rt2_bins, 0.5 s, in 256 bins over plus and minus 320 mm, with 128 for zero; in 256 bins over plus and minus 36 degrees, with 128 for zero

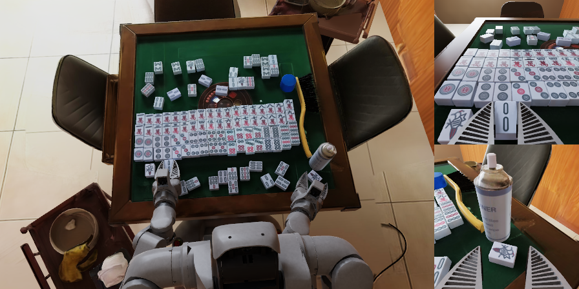R 285 -327 65, 63 -47 -62, -60 -80 0, 72. L 398 223 46, 82 1 -57, 2 -100 0, 35. Camera -36 54 1284, 38 -2 -93, -7 -100 -1

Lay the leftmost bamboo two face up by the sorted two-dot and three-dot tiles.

0 128 128 128 128 128 128 103 128 128 123 128 128 128 207
